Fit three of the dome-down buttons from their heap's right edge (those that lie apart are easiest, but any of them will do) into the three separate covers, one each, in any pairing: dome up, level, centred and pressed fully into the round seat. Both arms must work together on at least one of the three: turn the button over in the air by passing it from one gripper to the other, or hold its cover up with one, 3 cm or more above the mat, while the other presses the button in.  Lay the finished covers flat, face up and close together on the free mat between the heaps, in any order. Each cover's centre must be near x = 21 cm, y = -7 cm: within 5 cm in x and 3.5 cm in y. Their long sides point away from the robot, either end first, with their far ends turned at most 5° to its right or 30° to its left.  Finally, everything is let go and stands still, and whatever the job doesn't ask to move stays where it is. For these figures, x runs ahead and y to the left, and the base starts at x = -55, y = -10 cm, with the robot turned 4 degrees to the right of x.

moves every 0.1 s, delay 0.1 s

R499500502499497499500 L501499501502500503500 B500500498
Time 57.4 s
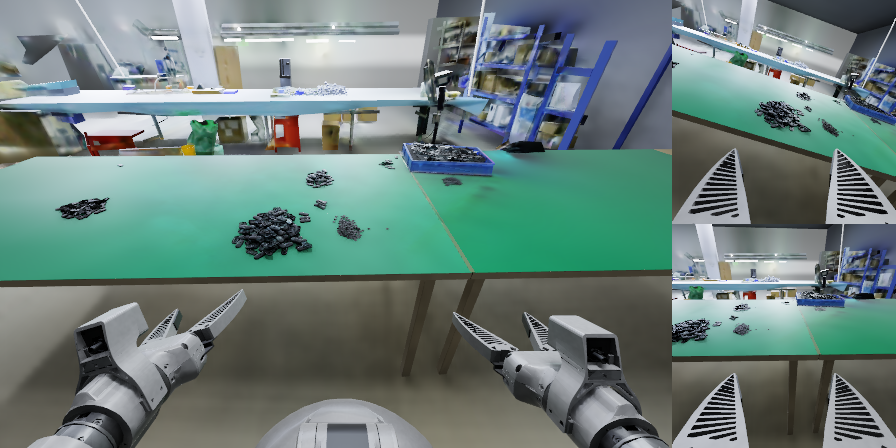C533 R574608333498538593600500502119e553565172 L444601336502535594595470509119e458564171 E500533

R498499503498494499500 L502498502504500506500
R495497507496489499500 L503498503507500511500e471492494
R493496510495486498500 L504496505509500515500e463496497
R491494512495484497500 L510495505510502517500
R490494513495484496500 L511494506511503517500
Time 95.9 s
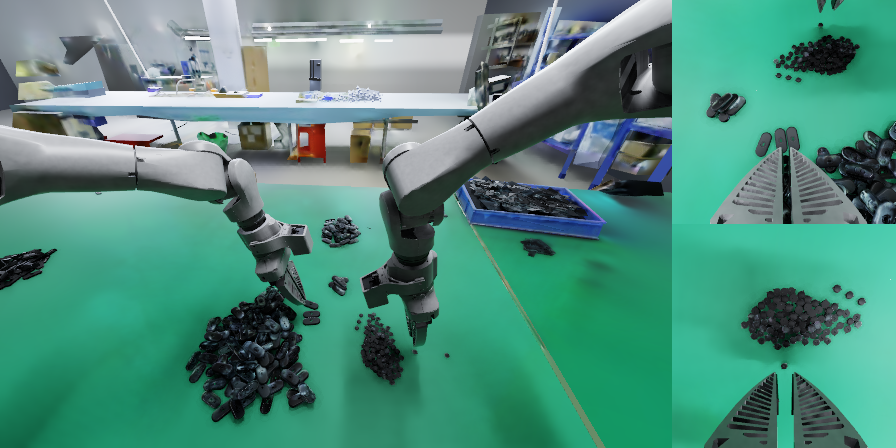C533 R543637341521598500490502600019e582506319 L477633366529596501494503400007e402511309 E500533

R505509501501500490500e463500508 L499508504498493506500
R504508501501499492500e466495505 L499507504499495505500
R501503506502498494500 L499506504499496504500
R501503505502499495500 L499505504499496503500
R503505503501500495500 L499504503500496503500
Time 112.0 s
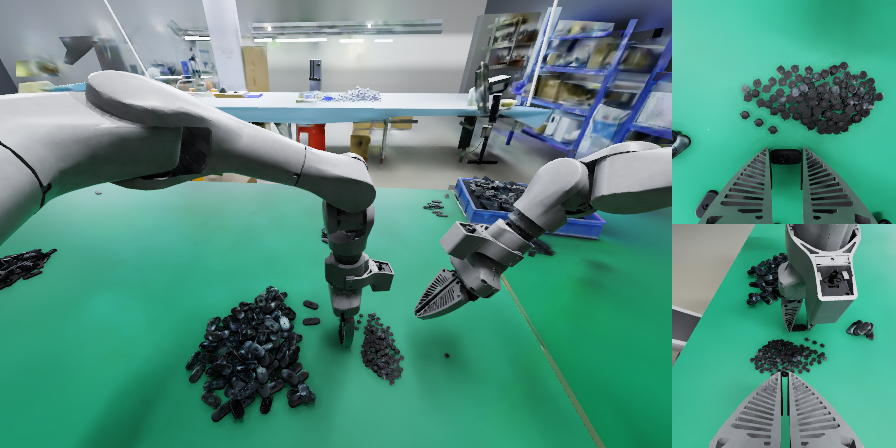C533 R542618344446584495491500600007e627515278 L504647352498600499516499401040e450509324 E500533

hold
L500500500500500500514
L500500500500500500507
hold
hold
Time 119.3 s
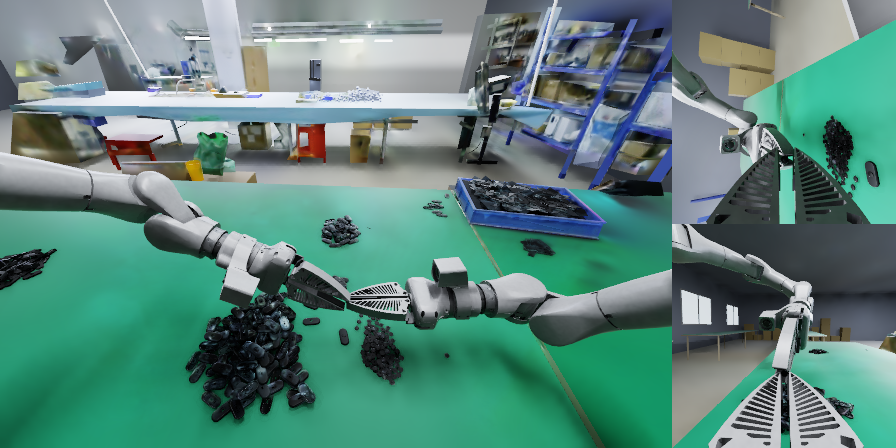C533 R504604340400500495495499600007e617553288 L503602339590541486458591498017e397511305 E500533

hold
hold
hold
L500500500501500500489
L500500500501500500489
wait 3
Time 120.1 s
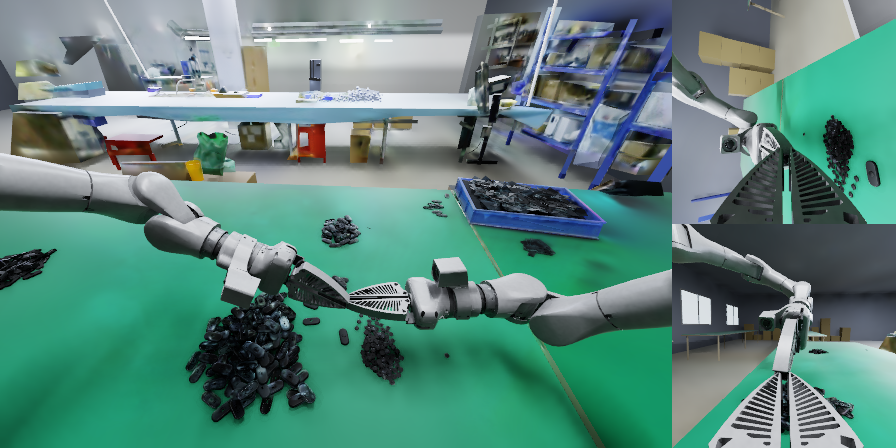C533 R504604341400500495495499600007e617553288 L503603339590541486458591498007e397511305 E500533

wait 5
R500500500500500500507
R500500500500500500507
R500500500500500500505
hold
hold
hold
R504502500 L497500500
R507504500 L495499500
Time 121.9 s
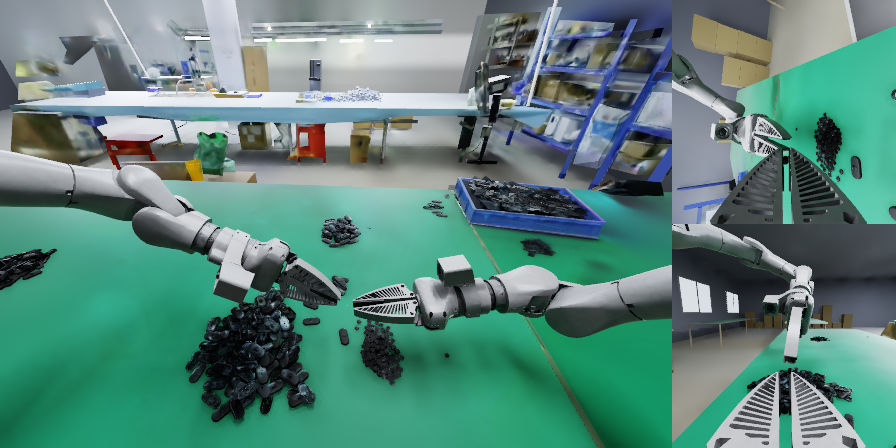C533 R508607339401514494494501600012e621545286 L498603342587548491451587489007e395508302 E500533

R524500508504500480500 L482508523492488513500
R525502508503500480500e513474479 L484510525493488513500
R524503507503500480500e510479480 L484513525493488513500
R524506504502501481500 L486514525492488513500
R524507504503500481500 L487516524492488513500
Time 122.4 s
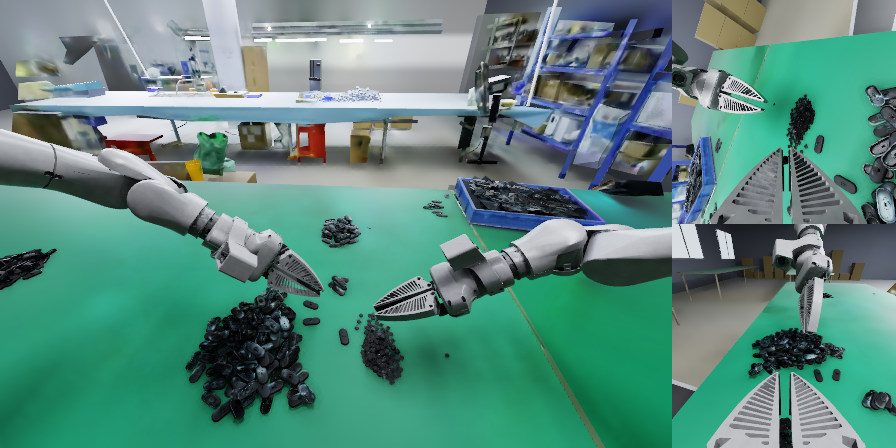C533 R520611339412548493493500600012e628530277 L490609352575566500439570464007e397500301 E500533

R524507505503500480507 L486518524492488514500e512491508
R524507505503500479507 L487519523492488514500e513493509
R523507505503500480500 L489520521491488513500
R523509504503500480500e497473508 L488522519491488513500
R523511502502499479500e495471513 L487523521492488514500
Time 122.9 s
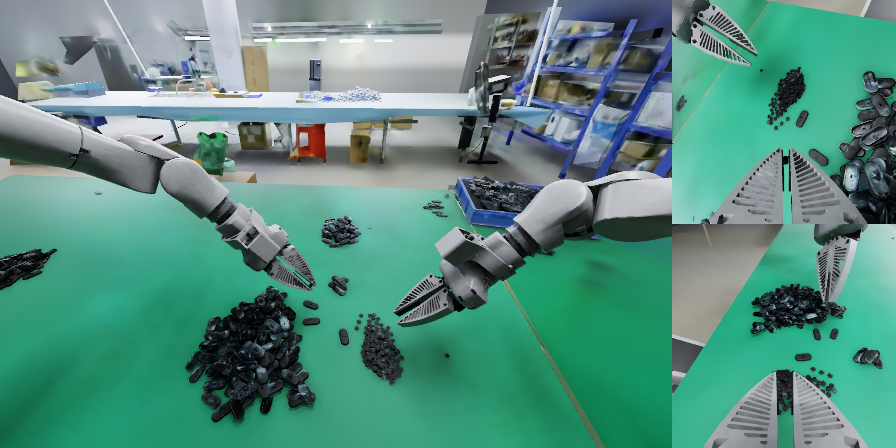C533 R530616340431573495492500600018e629522274 L485616362560580504435551443007e404495305 E500533

R524509504503498479500 L487524520491488514500
R524512502503499479500 L489525520491488514500
R524513501502499479500 L489526519491487514500
R523513500502499479500 L490527516491487514500e529511519
R522514499502499479500 L491528515491488513500e531516519
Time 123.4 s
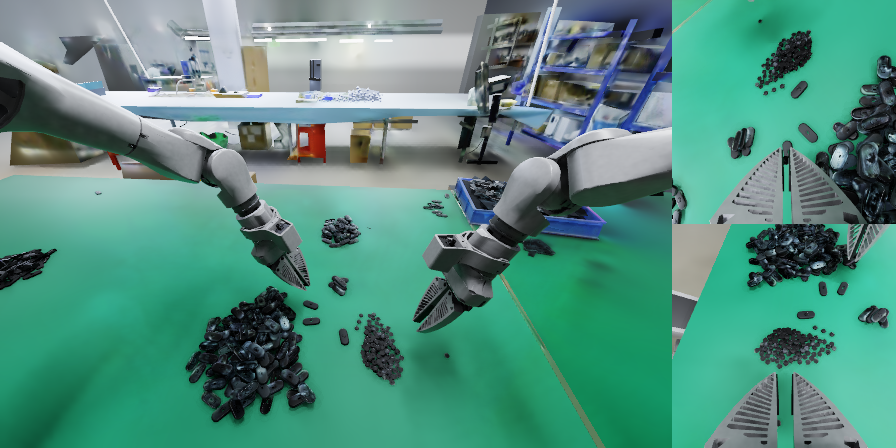C533 R543623340465593497491500600018e624508284 L479628373536593501443523421007e419495315 E500533

R523515498501499479500 L492531511491488513500
R523517497500499479500 L494531509491488513500
R523519496501499479500e468497537 L497523505493490510500
R523520495501499478500e465504538 L499517502495493508500
R522522492500500478500 L500509500498497504500
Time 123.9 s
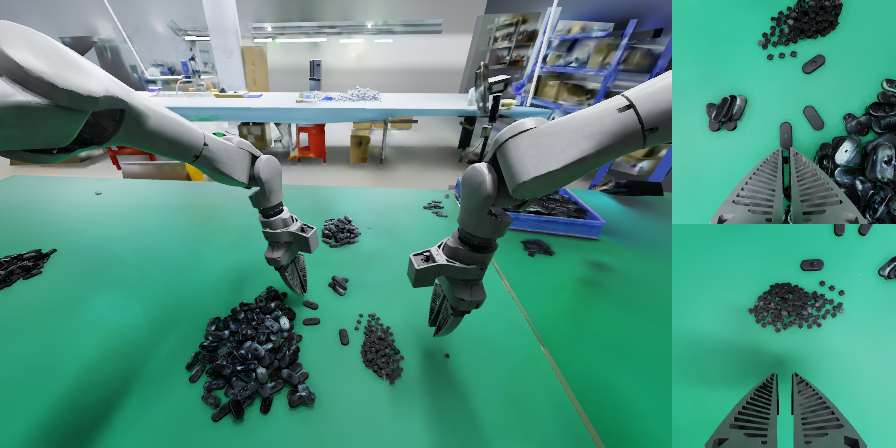C533 R553629342499600501491499600018e610501300 L476640379518598493457502410007e434503322 E500533

R520520494500499480500 L501504500
R514514496499499487500
R510512497499500490500
R508512499500500490500
R507512498500500490500
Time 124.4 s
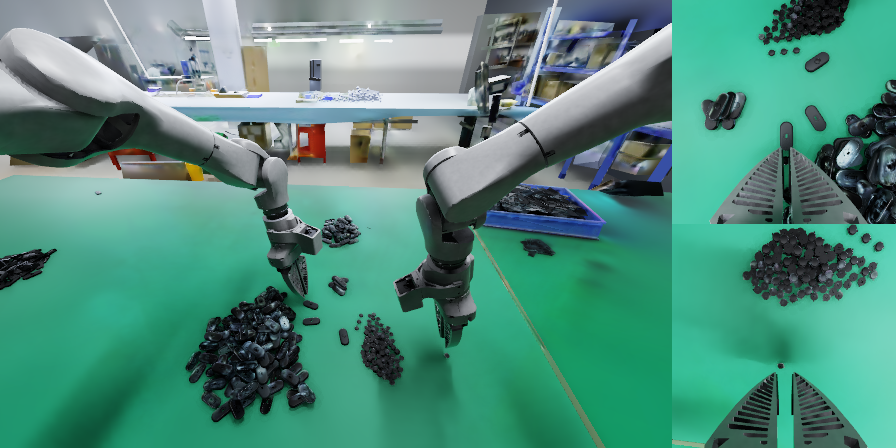C533 R560636341525597502490501600018e594505314 L476641379516598493458500409007e437504323 E500533

R506510497500500492500e471501513
R505508497500500494500e473495509
R501505503501499495500
R500505503501499496500
R502506499500500496500
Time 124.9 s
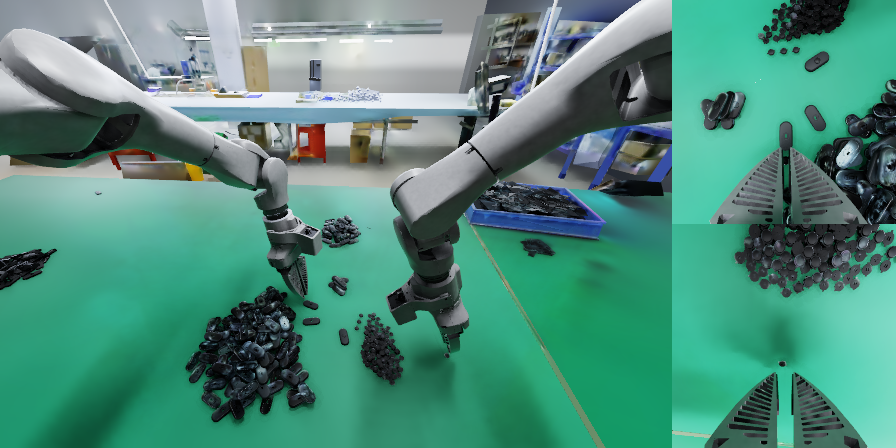C533 R563640340536593502490501600018e583506319 L476641379516599493458500409007e437504323 E500533

R502506498500500496500e478496505
R501505499500500497500e477491504
R497501505
R498500503
hold
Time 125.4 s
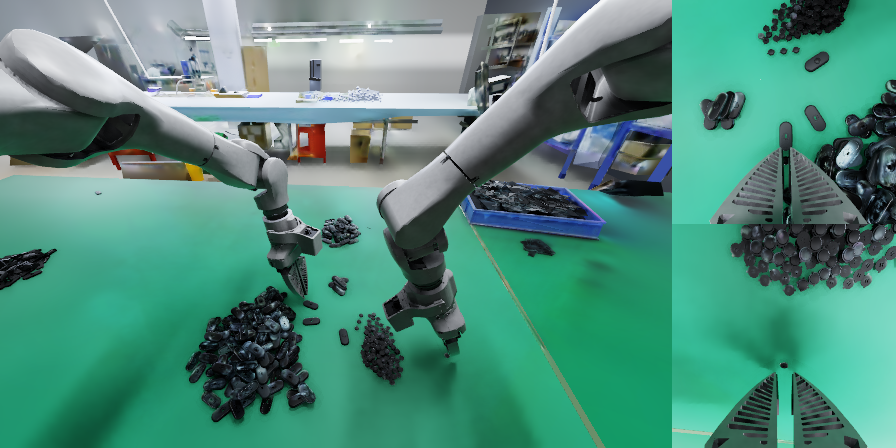C533 R563642340541591503490502599018e576506321 L476641379516598492458500409007e437504323 E500533

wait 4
R500507500 L505500497
R500513499 L511501495
R500512496 L514502493
R500507496e490497501 L514502494
R500504498e489492501 L512501495
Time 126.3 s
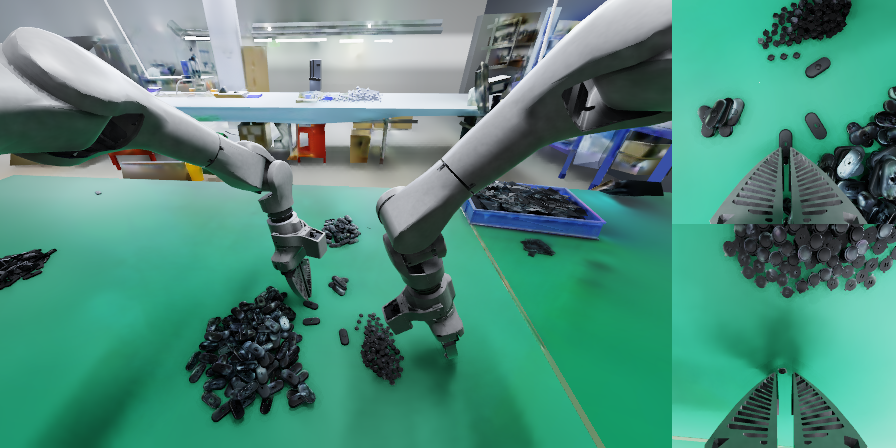C533 R564645339541591502491502600018e575508321 L479642377515599493459500409007e438504323 E500533

R497500503 L509500496
R499500502500499500495 L506502497
R500501500500500500495 L504504499
L504505498
Re493496500 L504505499
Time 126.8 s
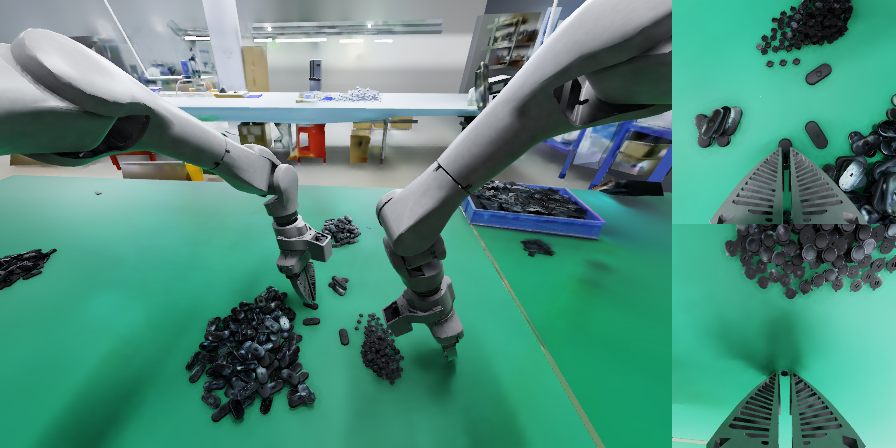C533 R563646340540591503490502599013e573506321 L482644376515599493458500409007e439504323 E500533

R500502499e492495500 L503505499
R499500502 L502503500
R500501501
R500502500
hold
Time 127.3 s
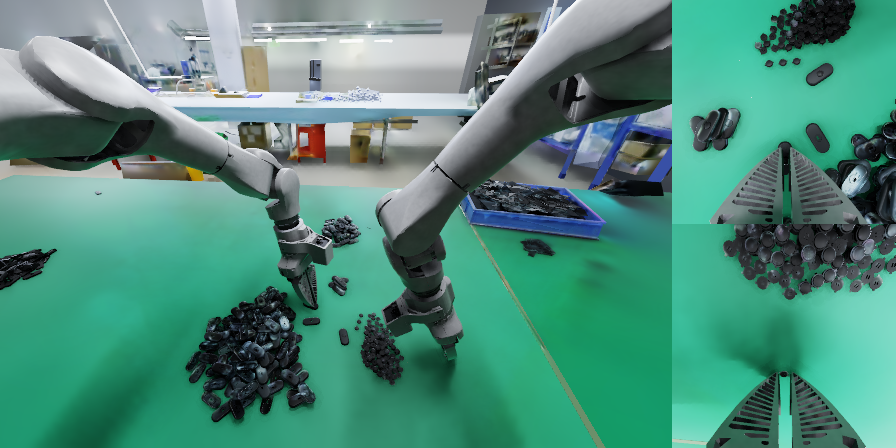C533 R563646340540591503490501600013e571505321 L482645375515599492458500409007e440505323 E500533

R500502499
R500502499
R501502498
R501501498
hold
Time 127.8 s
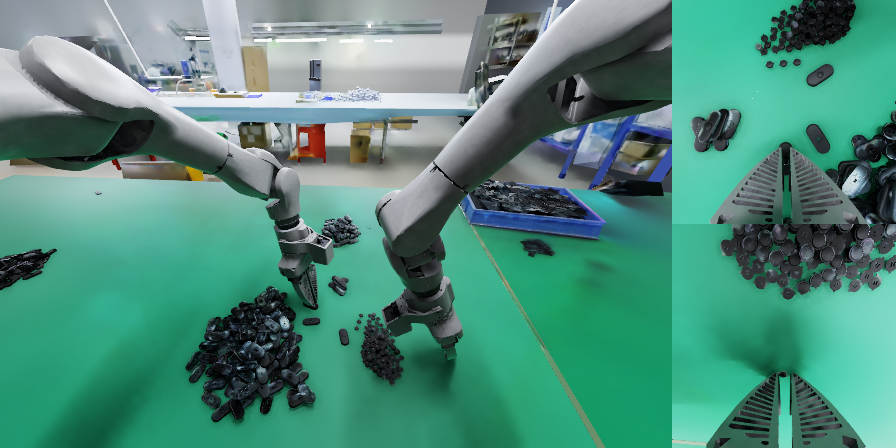C533 R563646340540591503490501600013e571505321 L483645375516598492458500409007e440505323 E500533

hold
hold
hold
hold
hold
hold
hold
hold
hold
hold
L500500499
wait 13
R500501499499500500493 L500500500500500500506
R500501499499500500493 L500500500500500500506
L500500500500500500505
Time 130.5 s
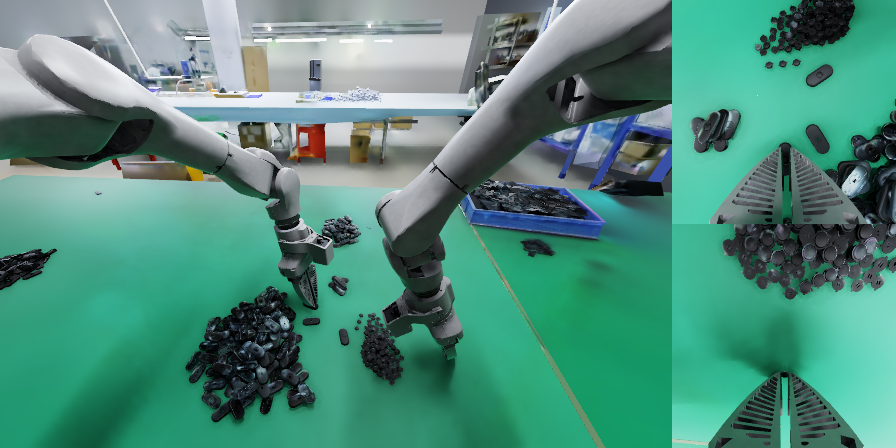C533 R563647339541591502490502600007e571505321 L483645375516598493458500409010e440505323 E500533

hold
hold
hold
R500496500 L501499500
R500492500 L501499501
R501490501500500502500 L501499501499500500487
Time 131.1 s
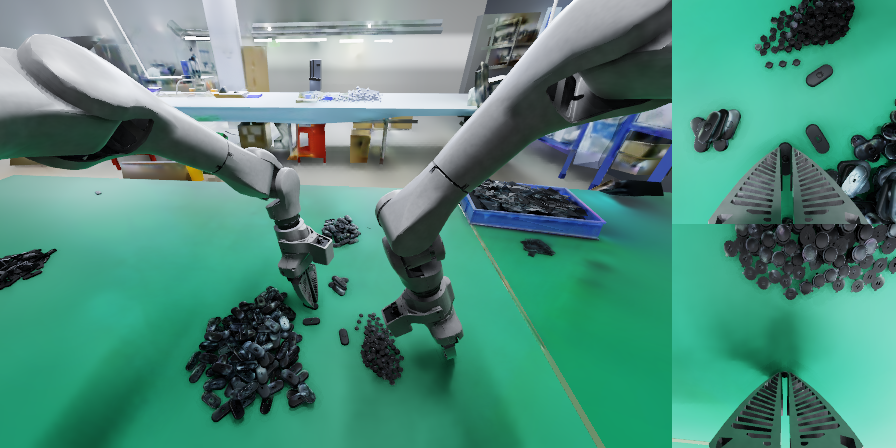C533 R563646339541591502490502600007e572504321 L483645375516599493458500409012e440505323 E500533

R502490501500500505500 L501499500499500500487
R502487502500500509500 L503500499
R501483502499500513500 L504500499
R498481503499501514500 L504501499
R494480503499501515500 L503502499
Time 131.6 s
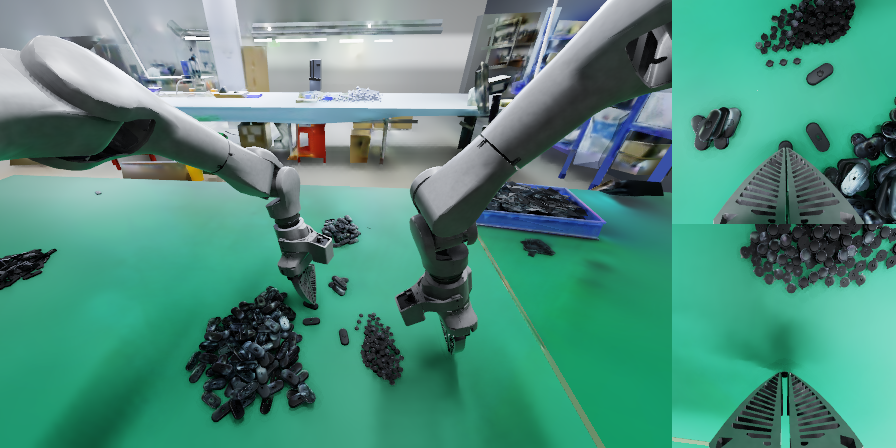C533 R564641339528596501490502599007e584495315 L482645375515599492458499409000e440505323 E500533

R491481504500501515500 L502503499
R489481504500501515500 L501503500
R488482504499500515500 L501502500
R487483504499500515500e539504471
R486484505500501515500e539511471 L501498500
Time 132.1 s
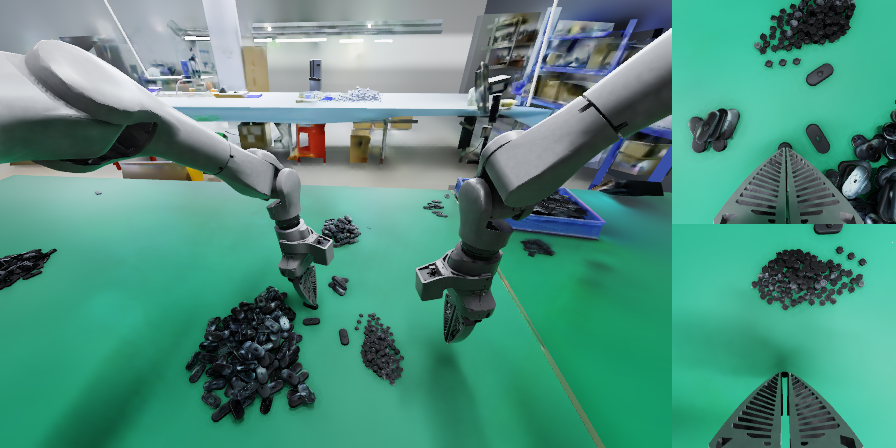C533 R560633340503600499490501599007e602489302 L483646375515599492458499409000e440506323 E500533

R486485503499502515500 L501496501
R485485503499501515500 L501497501500500500528
R485485506500500515500 L501498500500500500528
R485486506499500515500e528528475 L501499500500500500520
R485486506499500515500e527534476
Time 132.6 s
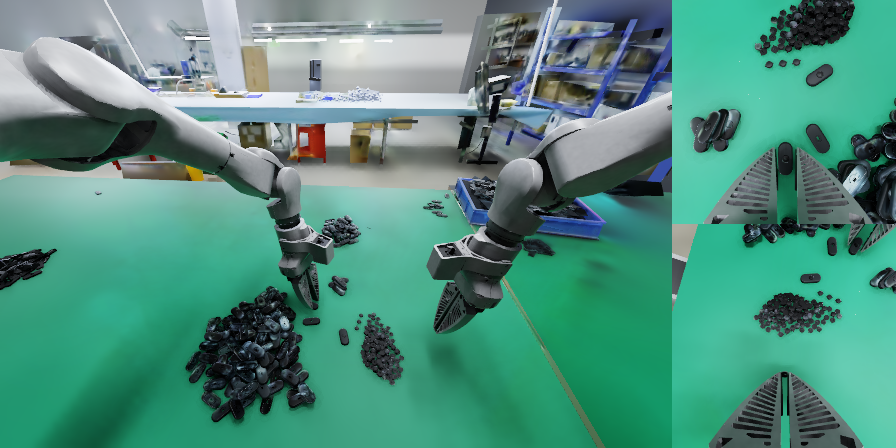C533 R553626342478597497490500600007e617495289 L483645375515599492458499409025e440506323 E500533

R486490503499502515500 L499502501
R486491502499501513500 L497503502
R492494501499500508500 L497504501
R494496501499500507500e509524490 L498503500
R494497501499500507500e509527489 L498503501
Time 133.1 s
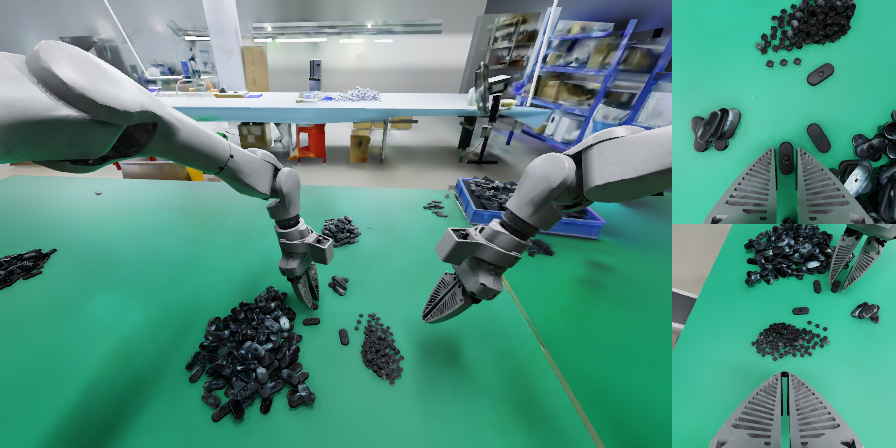C533 R547621343459591497491500600007e625505281 L483646376515598492458499409026e440506323 E500533

R496500499498501507500 L498503501
R496499499499500505500 L498503500
R497498500500500504500 L498502500
R497498500500500503500 L498502501
R497498500499500503500 L498501501
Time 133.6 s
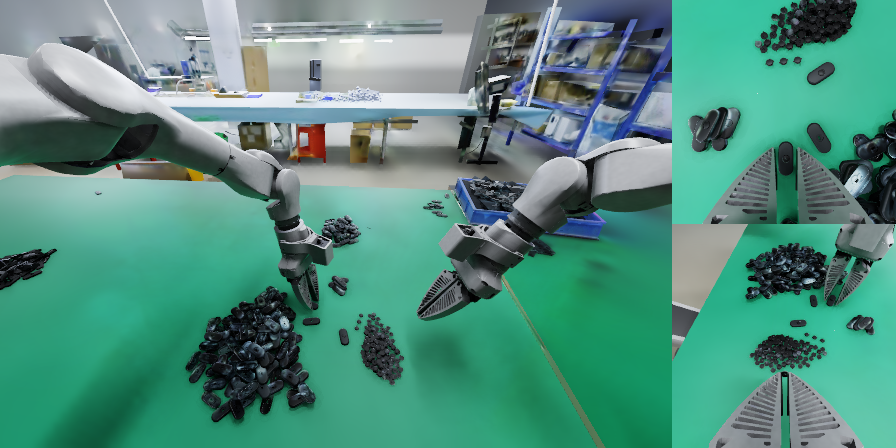C533 R544619344449586497492499600007e627513278 L482646375515598492458499409026e440507324 E500533

R496498500499500504500 L499501501
R497498499499500503500
R498499498
R499500499
hold
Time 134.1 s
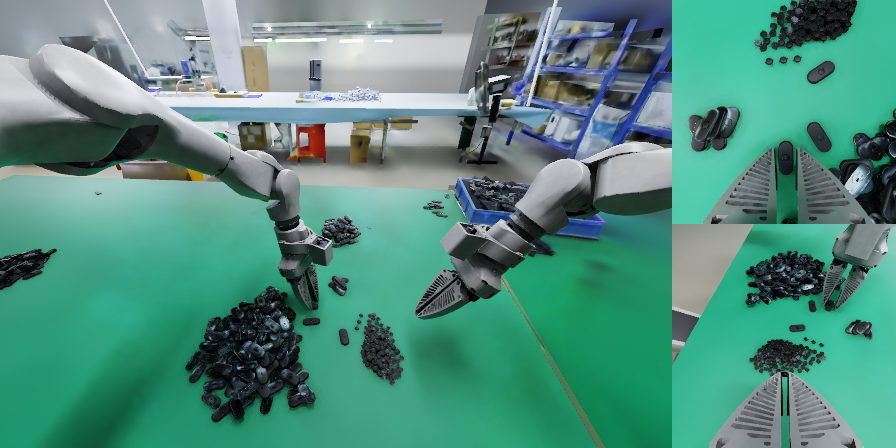C533 R543618344446584496492500600007e628515277 L482647376515598492458499409026e441507324 E500533

hold
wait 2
L500500500500500500495
L500500500500500500495
L500500500500500500492
L500500500500500500492
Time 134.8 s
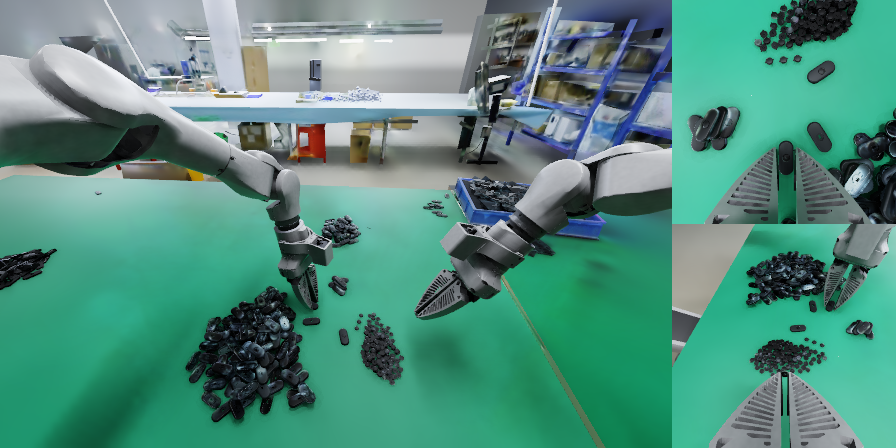C533 R542619344446584496492500600007e628515277 L482647376515599492458499409020e441507324 E500533

L500500500500500500492
L500500500500500500494
L500500500500500500495
L499500500500500500495
L499498500500500500506
L500495500
L502489497500503500500
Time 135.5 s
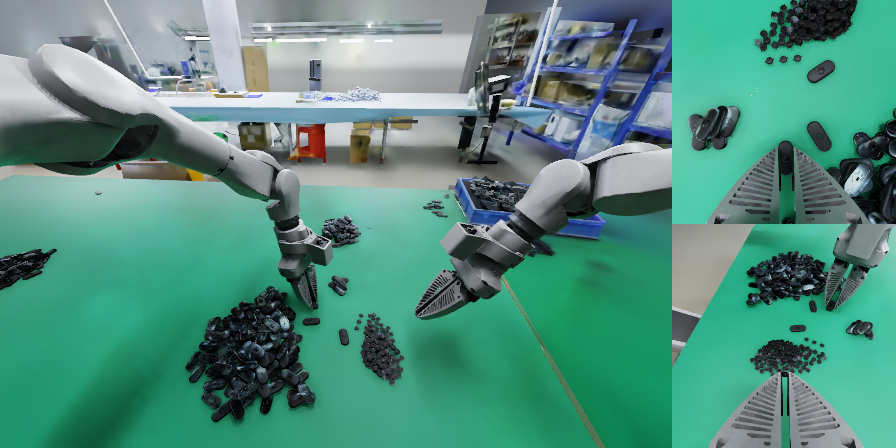C533 R542619344446584496492500600007e628515277 L482646376515599492458499409017e440506323 E500533

L503484494500507500500
L508481485500513499500
L514481476500518499500
L510487482500512500500
L511492481500512500500
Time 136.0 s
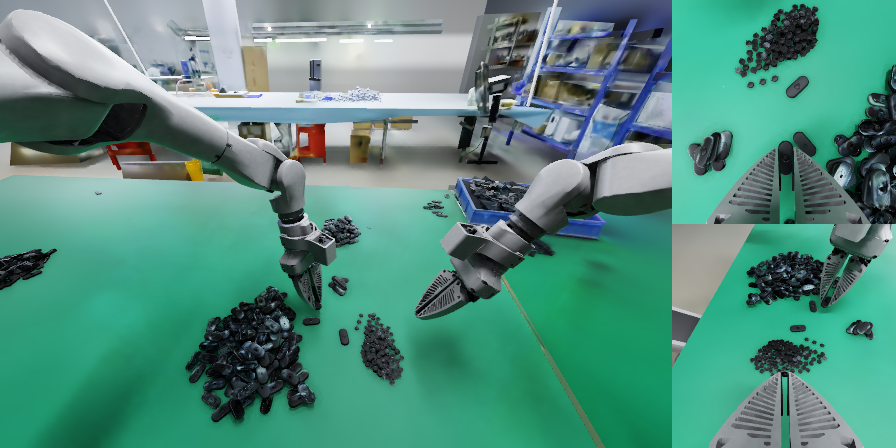C533 R542619344446584496492500600007e628515277 L485639369514598490442500418017e440500322 E500533

L514494473500516500500
L513495480499512500500
L513497480499512500500e500497499
L516498474500517500500e500497499
L512500476499512499500
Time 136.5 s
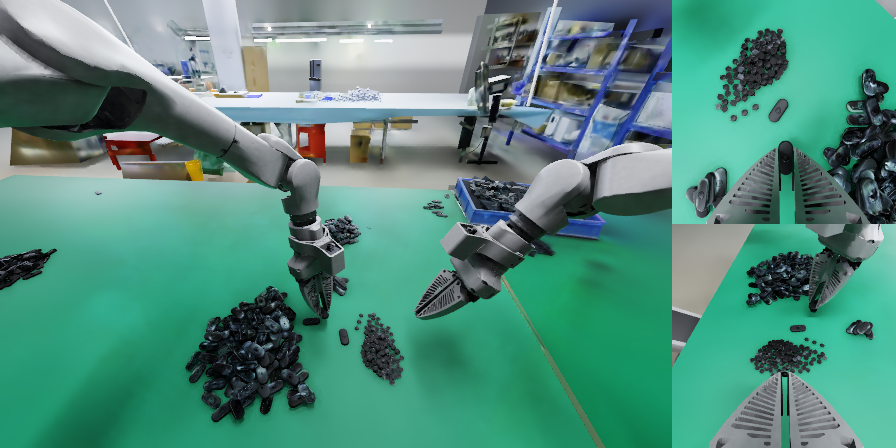C533 R542619344446584496492500600007e628515277 L491637359510599487425499434017e441497321 E500533

L512501477499512500500
L516502473500517500500
L514501479500512499500
L513503480500512499500
L513505478500514500500
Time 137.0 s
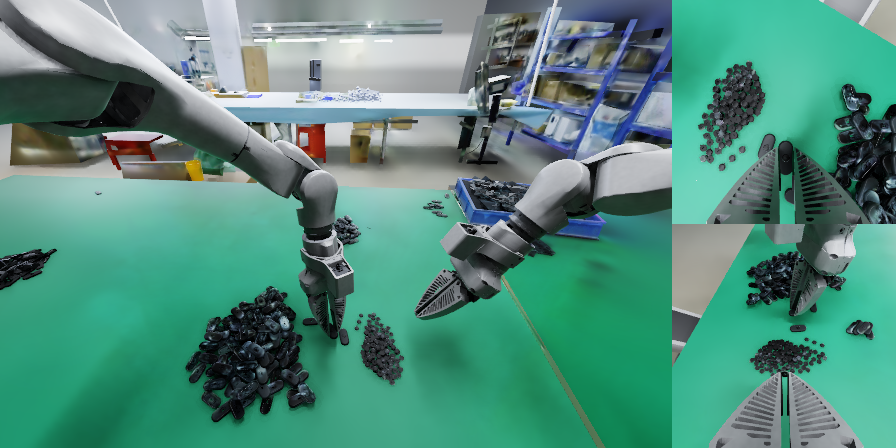C533 R542619344446584496492500600007e628515277 L496638348507599485412499453017e444496321 E500533

L513504478499512500500
L510507482499511500500
L509508485500511500500
L509508485499509499500e504508503
L508507487499507499500e502508503
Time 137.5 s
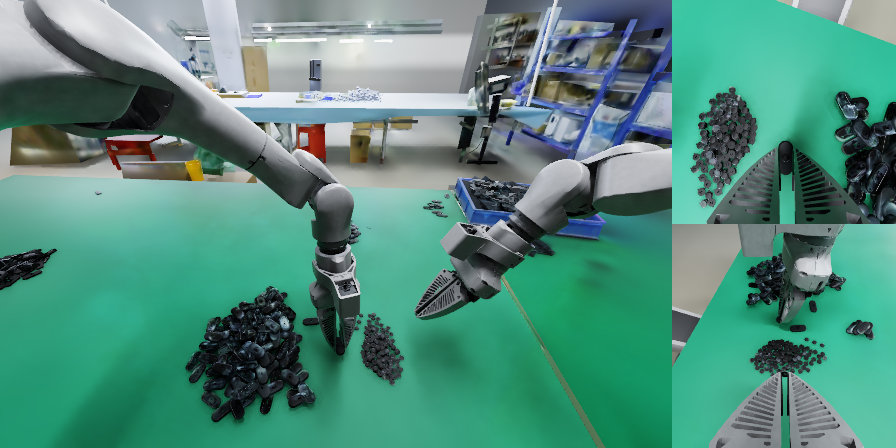C533 R542619344446584496492500600007e628515277 L501641340504599484404499471017e448497321 E500533

L505506489499506500500
L504506492500506500500
L503506495500505500500
L502505496499504500500
L502505497499504500500
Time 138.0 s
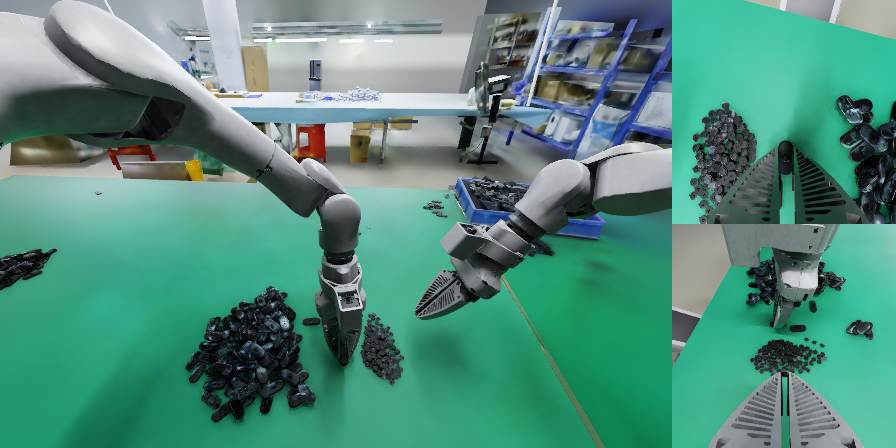C533 R542619344446584496492500600007e628515277 L502644337503599483402499481017e450499322 E500533

L502504498
L502503499
L501503500
L501502500
hold
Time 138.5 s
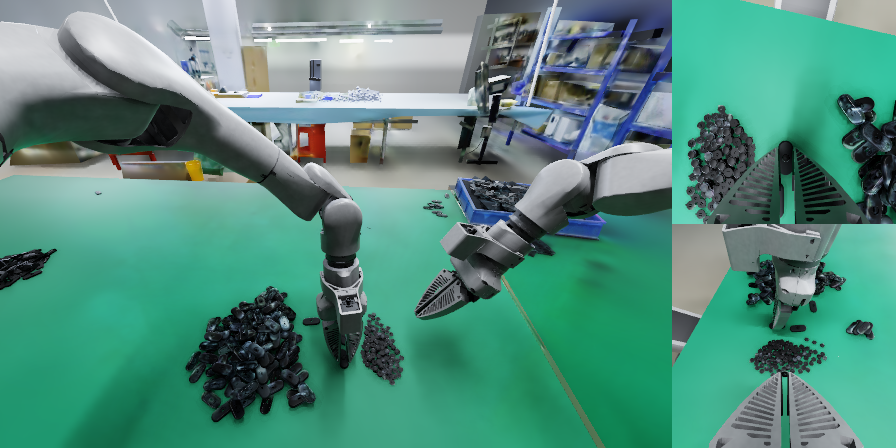C533 R542619344446584496492500600007e628515277 L502646336502598482401499484017e451501322 E500533

hold
hold
R498498500500500502500 L501500500500500500514
R495497500500500505500 L501500500500500500506
R489495499499500510500
R484494498499500513500
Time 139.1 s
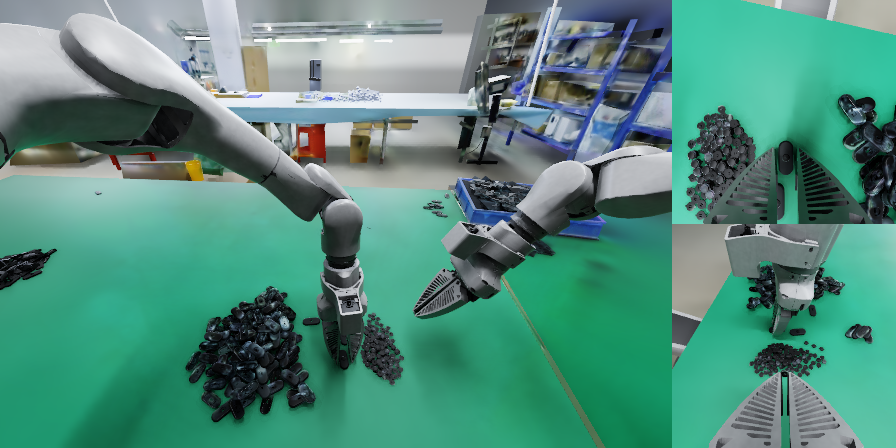C533 R541617344442581496491499600007e628516277 L503646336502598482401499484024e451501322 E500533

R482495497499501514500 L500496500
R481495497498501514500 L500492500
R481495497498501514500 L500488500500500497500
R481497496498500514500 L500486499500500494500
R481497495498500514500 L498480500502501488500
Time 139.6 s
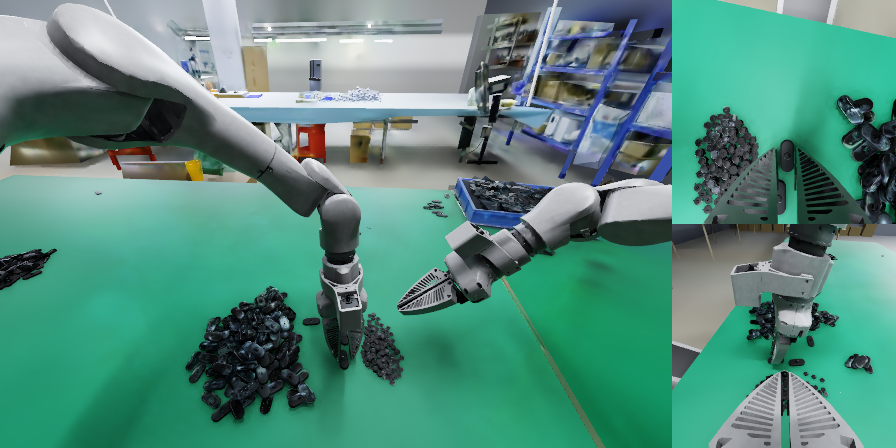C533 R531613344424564495492499600007e628523276 L503643336505598483401502484023e448499321 E500533

R482498494498500514500 L495475500502502484500
R481497494498500514500 L494471501502501482500
R481498494498500514500 L494471502502501482500
R481498494498500514500 L493471501501501482495e443501482
R481499493498500514500 L493471500501501481495e444507480
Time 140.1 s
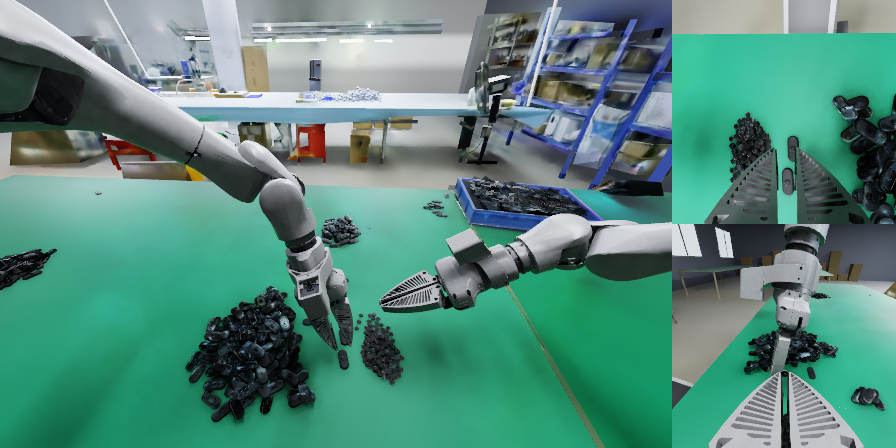C533 R521609343410543495493498600007e627531279 L501632337531594486405530488022e427493316 E500533

R481499493498500514500 L493472500501500481500
R481499493498500513500 L492473499501501481500
R481498493498500513500 L492472500501501481500
R480497493498499514500 L492473502501501481500
R481498493498499514500 L492473502501501482500
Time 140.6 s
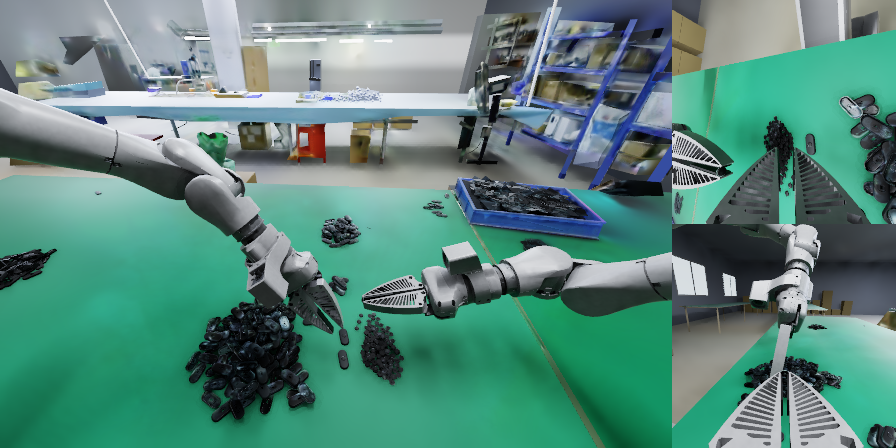C533 R511606342402519495494498600007e623541284 L498618337560579486420560493018e405498307 E500533

R481499492498500514500 L491474501501500482500
R485500493498500510500 L493476501501500483500e477522485
R490502494498499505500 L494480500500500485500
R493499497499499503500 L495487499499500489500
R496499499 L499491499500500490500
